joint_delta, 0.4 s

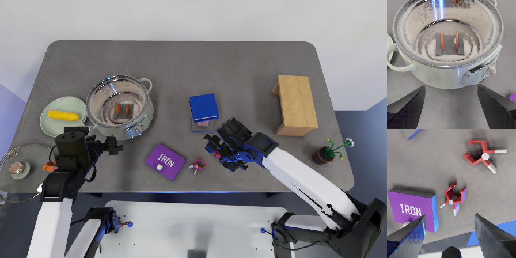R joints 44 82 66 -51 -7 77, 224 -56 137, 16 36 -92, -50 -78 -39, 52. L joints 1 42 45 -43 -1 0, 252 309 200, 74 3 -67, 4 -100 0, 56. Camera -2 10 855, 41 1 -91, 4 -100 0

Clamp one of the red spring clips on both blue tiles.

R568723713348475725500 L501474488506501500501
